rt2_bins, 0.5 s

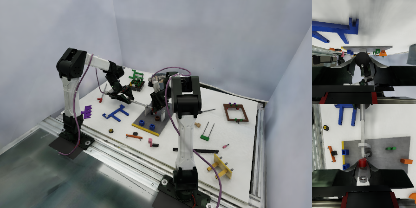R 334 5 72, -14 71 -69, 98 -1 -21, 25. L 337 189 69, -1 -51 -86, 100 -2 0, 46. Camera -290 -340 692, 68 37 -63, 47 -88 -1

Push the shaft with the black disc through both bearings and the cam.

0 128 128 128 128 128 128 255 128 122 128 128 128 128 252
